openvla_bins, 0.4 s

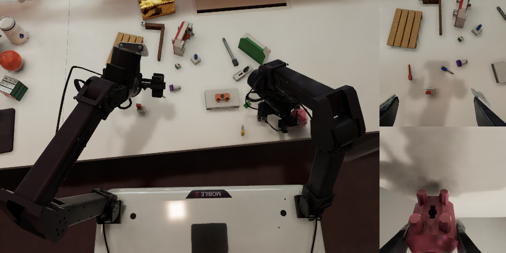R 355 -34 907, 68 37 63, 19 -92 34, 48. L -142 -130 771, 8 -29 95, 99 11 -5, 88. Camera 902, -1 -33 -95

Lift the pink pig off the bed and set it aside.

128 128 128 128 129 127 15 128 128 128 128 128 128 255
